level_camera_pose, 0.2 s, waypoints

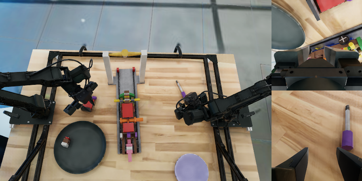R 266 985 369, -40 70 60, 86 4 51, 37. L -200 918 318, 48 80 -37, 58 3 82, 32. Camera 1037, 2 92 40, 100 -2 0
R567746342460570560586504551037 L450730329548580463558503582032

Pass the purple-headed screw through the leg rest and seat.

R569747344465571561588503547038 L447731331550579465554504584031
